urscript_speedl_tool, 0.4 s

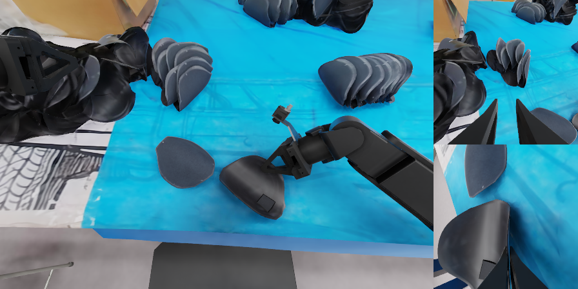R 113 408 176, -71 70 -8, 49 58 65, 2. L -250 206 277, 37 52 77, 93 -14 -34, 22. Base. Camera 451, 0 86 50, 100 0 0

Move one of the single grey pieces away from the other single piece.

speedl(in_tool([0.027, 0.009, -0.125, -0.04, 0.01, -0.17]), a=5) # right
rq_move(255) # right
speedl(in_tool([0.000, 0.000, 0.000, 0.00, 0.00, 0.00]), a=5) # left
rq_move(199) # left
set_base([0.000, 0.000, 0.000])
